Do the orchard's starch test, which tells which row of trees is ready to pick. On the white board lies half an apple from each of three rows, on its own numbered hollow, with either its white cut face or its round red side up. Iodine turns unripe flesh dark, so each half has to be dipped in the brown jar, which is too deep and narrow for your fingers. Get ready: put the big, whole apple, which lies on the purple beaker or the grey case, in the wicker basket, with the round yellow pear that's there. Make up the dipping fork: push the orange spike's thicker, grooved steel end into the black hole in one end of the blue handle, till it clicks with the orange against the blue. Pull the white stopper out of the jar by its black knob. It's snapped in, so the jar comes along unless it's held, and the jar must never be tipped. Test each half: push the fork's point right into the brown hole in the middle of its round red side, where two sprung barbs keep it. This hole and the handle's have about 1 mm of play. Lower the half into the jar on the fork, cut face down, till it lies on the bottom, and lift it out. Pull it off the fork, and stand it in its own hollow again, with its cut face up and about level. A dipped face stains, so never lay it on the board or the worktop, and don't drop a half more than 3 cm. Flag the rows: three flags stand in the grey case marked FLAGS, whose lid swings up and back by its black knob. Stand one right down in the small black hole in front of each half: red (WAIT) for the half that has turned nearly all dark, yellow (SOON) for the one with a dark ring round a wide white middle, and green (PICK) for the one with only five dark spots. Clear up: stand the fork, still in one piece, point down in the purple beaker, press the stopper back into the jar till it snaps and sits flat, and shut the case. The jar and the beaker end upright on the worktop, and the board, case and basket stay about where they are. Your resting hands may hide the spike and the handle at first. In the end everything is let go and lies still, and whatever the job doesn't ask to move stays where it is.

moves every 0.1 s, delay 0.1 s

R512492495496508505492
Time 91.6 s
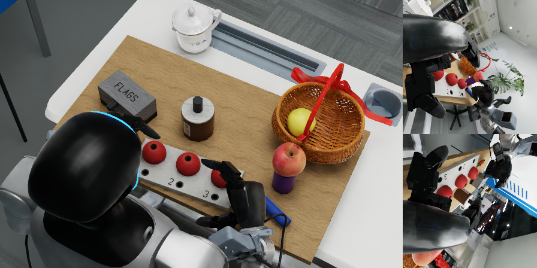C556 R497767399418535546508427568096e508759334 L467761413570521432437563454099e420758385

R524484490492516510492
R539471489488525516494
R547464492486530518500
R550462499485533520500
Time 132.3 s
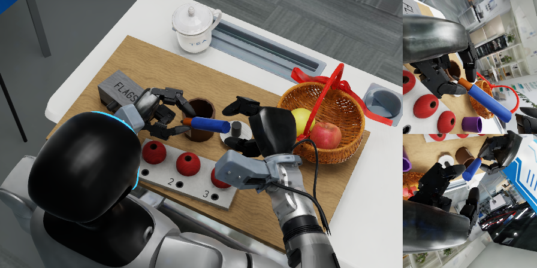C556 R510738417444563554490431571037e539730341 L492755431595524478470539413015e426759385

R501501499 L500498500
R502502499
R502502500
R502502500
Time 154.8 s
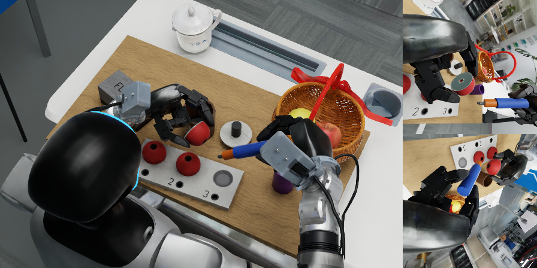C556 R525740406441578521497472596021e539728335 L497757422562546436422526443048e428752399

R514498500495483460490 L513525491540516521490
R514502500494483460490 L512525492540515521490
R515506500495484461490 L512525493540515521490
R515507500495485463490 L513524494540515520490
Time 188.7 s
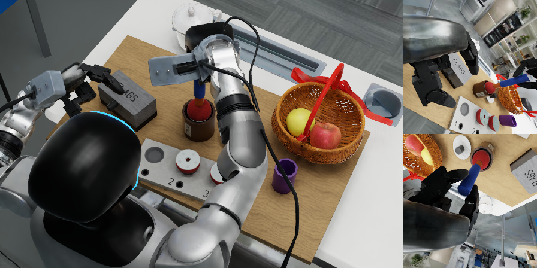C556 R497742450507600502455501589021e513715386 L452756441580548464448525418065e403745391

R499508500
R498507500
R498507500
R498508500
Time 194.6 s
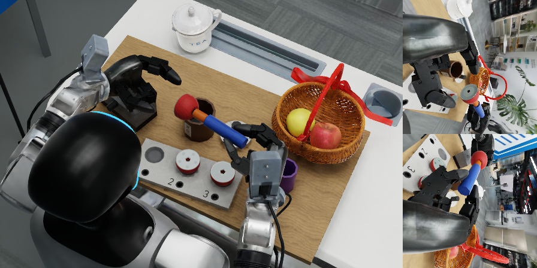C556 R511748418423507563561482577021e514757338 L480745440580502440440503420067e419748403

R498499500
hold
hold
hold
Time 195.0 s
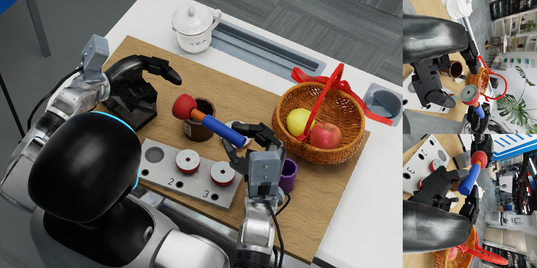C556 R510747418422507563561482577021e514758338 L480745440580502440440503420067e420748403

hold
L507502495498502497500
L514505491496504494500
L519504487496504495500
L519503486497503496500
L517500485
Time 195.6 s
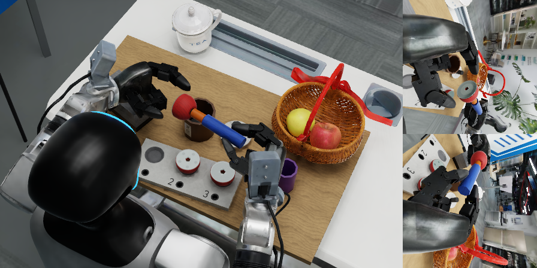C556 R510747418422507563561482577021e514758338 L485747437577495437437503422067e423750402

L516500486
L509501491
L504502495
L500503498
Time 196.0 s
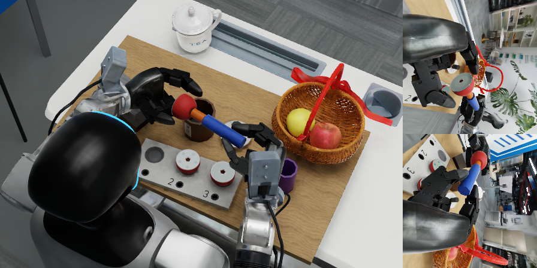C556 R510747418422507563561482577021e514758338 L490746434577493436436504423067e425751401

L500503498
L500503498
L499503498
L500502499
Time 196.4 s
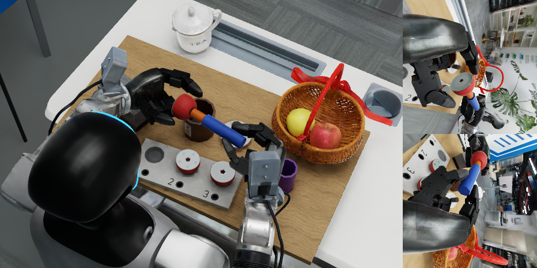C556 R510747418422507563561482577021e514758338 L490746433577493436436504423067e425751401

hold
hold
hold
L500500500500500501464
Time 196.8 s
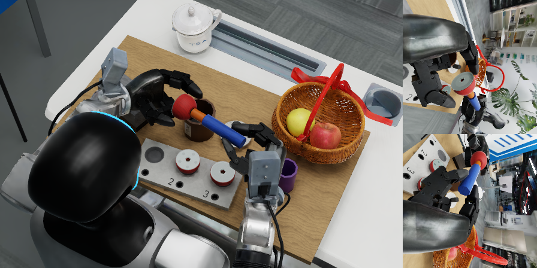C556 R510747418422507563561482577021e514758338 L490746433577493436436503423067e425751401

L500500500500500501464
L500500500500500500474
L499499500501500500487
L499499500501500500487
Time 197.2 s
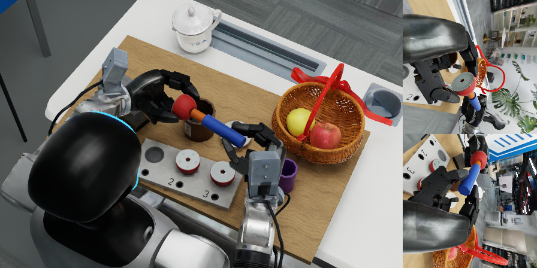C556 R510747418422507563561482577021e514757338 L490747433577494436436502423049e425751401

L500499500501500500487
R506500495 L497500503
R511499491 L494500505
R517498487 L492501507
R518496486500500499490 L491500508
R517494488497498488490 L491502506504501502490
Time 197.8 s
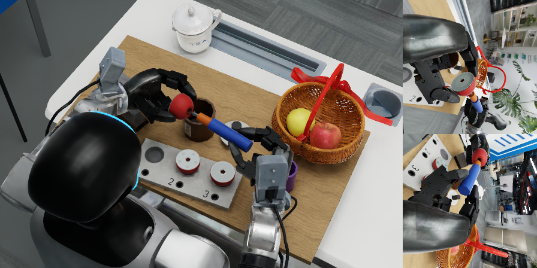C556 R514747415422507563561482578021e516756336 L488747434577495436436502423049e424751401

R516492491494497477490 L492504504509502504490
R516491493490496466490 L492511501520506511490
R516491494489496461490 L492517497528510516490
R518493494488497459490 L491522494534512520490
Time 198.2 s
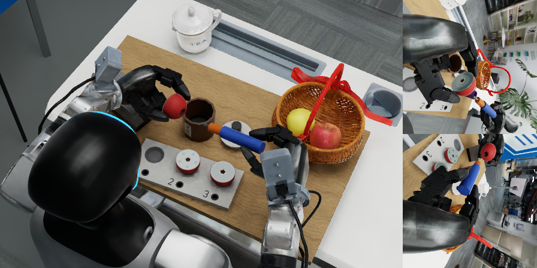C556 R520744412427541556547471583021e526748333 L484751435572516433431510428049e421749403

R518495494488497459490 L490524493536512521490
R520496494487497459490 L490524493537513522490
R520497494487497459490 L491522493538513521490
R521499494488497459490 L491522494538513521490
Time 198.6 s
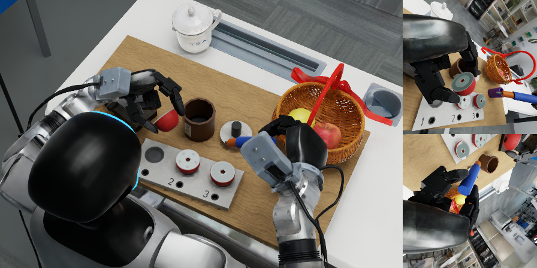C556 R525742410450575544527465590021e535736334 L481759433554557438419516444049e418746404

R522500495488497458490 L491522495538513521490
R522501495488498459490 L490524495537512521490
R522501495489499460490 L490524495537512521490
R520502495491500467490 L490523495536511521490
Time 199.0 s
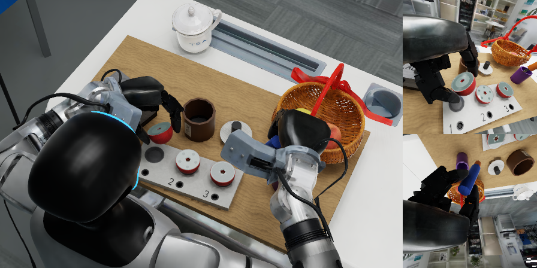C556 R531742408496596527501473596021e540724336 L477768430522593470406513469049e413743405

R518501497493500473490 L490522496535510520490
R514500498496501484490 L492518498529508516490
R511498499499502492490 L493513500524506513490
R509496500501503497490 L496507502514503507490
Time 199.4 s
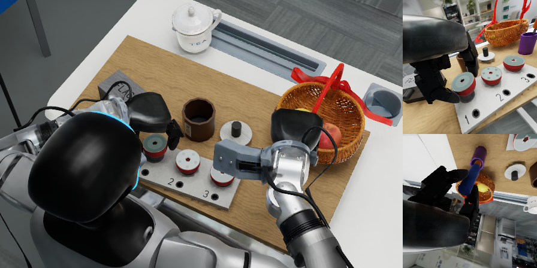C556 R533743407516597520493480598021e541720337 L474774428502600501401502484049e411742404

R509494501502503498490 L497503503506500503490
R508494501502503498490 L498501503
R508494501502503498490 L498500503
R508494501502503498490 L498499503
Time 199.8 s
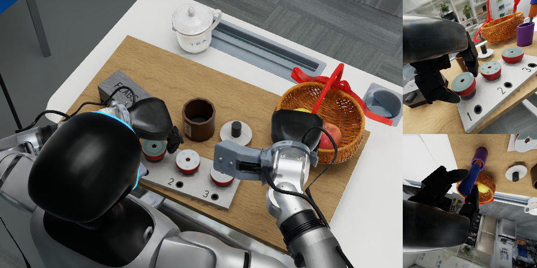C556 R534743407517596520493480598021e541720337 L474776428497600510401499487049e411743403

R506496501502502499490 L498499503
R503498500 L499499503
L499499503
L499500502
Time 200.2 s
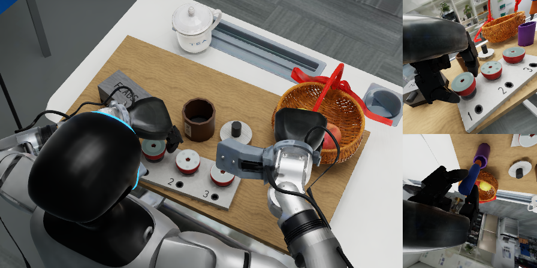C556 R535742407518596521495479598021e541720337 L473776429497600510401499486049e411743403

hold
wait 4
L500502501
L500505501
L500506500501501501490
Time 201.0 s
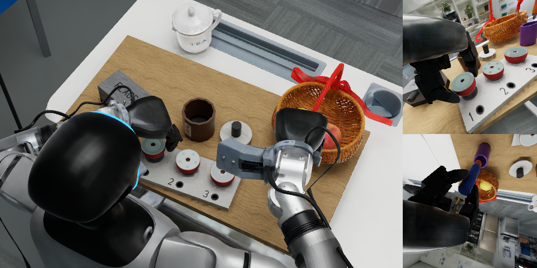C556 R535742407518596522495479598021e541720337 L473776429497599510401499485049e411743403

L501507499
L501508497
L501507497
L501508497
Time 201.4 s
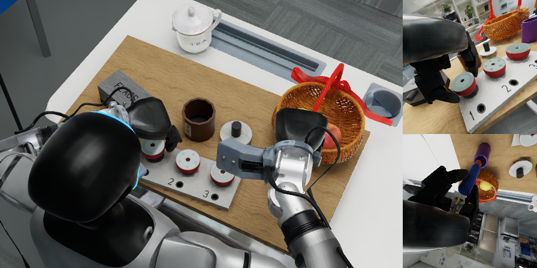C556 R535742407518596522495479598021e541720337 L473778430497599511401498485049e411743403

L501508496
L501507496
L500507495498501501490
L499508495497501502490
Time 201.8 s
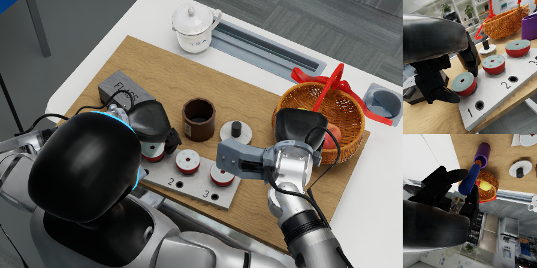C556 R535742407518596522495479598021e541720337 L473780430497599511401499485049e411744403

L498508495497501502490
L500500500500500500490
L500500500
L500500499
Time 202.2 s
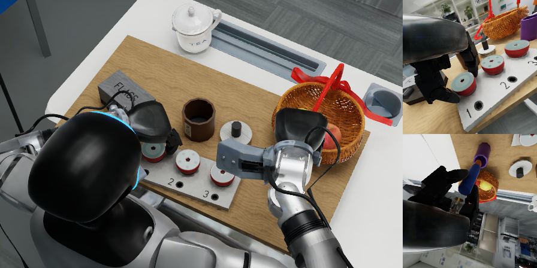C556 R535742407518596522495479598021e541720337 L473780430498599511401499485049e411744403

hold
R502509503502500498490 L500500499499500500525
R503517505503500496490 L500500499499500500525
R505524506502500497490 L500500499499500500518
R505525506 L500500499499501500513
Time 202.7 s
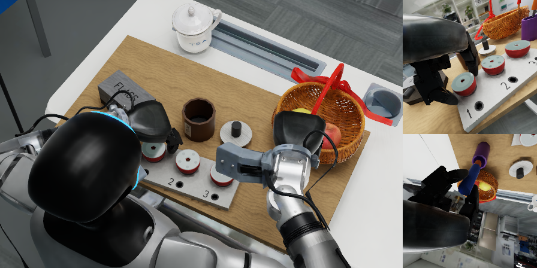C556 R535746408520595524494477597021e541722337 L473780430498599511401500485058e411744403

R504525506 L500491499500500500509
R503524506 L499482499500500500507
R503520505 L493473506502496490506
R503516504 L487471512504493481506
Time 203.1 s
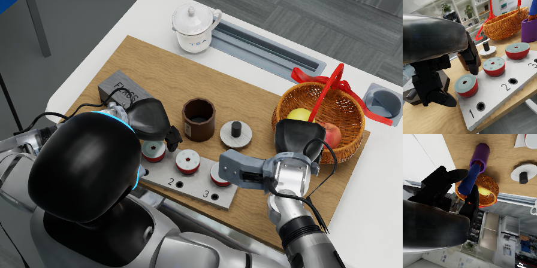C556 R537754410520595524495476597021e540726338 L472777430498599511401500484063e410743402

R502513503 L480474524507488470505
R501513503 L479477532510485463505
R500509502 L476486540511482459505
R499505501 L475492545511481459505
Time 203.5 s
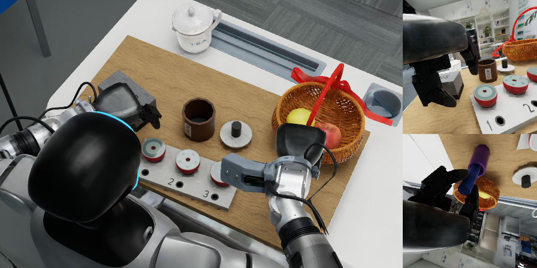C556 R538758411521595524495476597021e540728339 L464770438529593521411534471064e402742396

R499502500 L468503536510482460505
R498501500 L460511526509483462505
R498501501 L461514514507486469505
R498501501 L465514507506489476505
